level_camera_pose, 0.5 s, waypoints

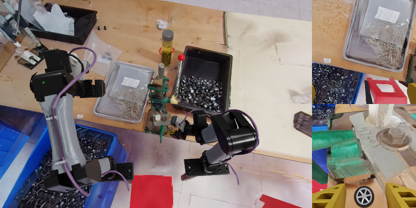R 81 870 302, -82 51 27, 31 0 95, 39. L -266 559 355, 0 87 50, 100 -1 3, 93. Camera 884, 0 89 46, 100 0 0
R520718326418551527531500595039 L433640339500587550600499503093

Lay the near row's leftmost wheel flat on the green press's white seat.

R520718325418551527532501595026
